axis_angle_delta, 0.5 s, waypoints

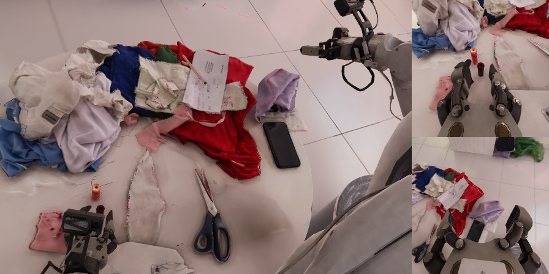R 453 -242 298, 79 13 -60, 16 -99 -1, 121. L 298 354 60, 82 -50 -29, -51 -86 3, 36. Camera 62 462 822, 36 -46 -81, -44 -85 28

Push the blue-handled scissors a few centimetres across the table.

left position: -2.7 -4.5 5.1; rotation: 0.37 0.92 0.15 17.3; gripper: 3.8
